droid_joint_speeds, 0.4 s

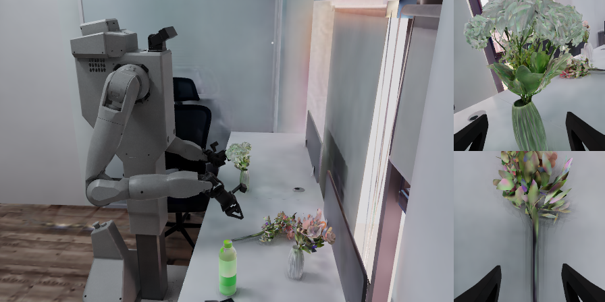R joints 17 -18 5 112 -11 -53 7, 477 -227 130, 61 18 -77, 26 -97 -2, 55. L joints -29 20 16 -88 29 -41 59, 377 343 154, 73 -67 17, -63 -74 -22, 71. Camera 571 -1757 980, -9 93 -34, 100 10 0

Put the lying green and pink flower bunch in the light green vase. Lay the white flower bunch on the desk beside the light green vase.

[0.00, -0.03, 0.02, 0.00, -0.04, 0.01, -0.03, 0.39, 0.06, -0.10, 0.05, 0.03, -0.07, 0.03, 0.08, 0.22]
